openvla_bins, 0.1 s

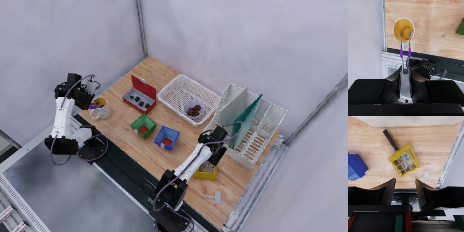R 174 215 1142, 22 30 93, 78 53 -35, 59. L -483 -53 1248, 8 11 99, 83 54 -13, 15. Camera 1235, 0 -55 -84

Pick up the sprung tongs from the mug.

128 128 128 128 128 128 180 128 127 124 136 127 129 0
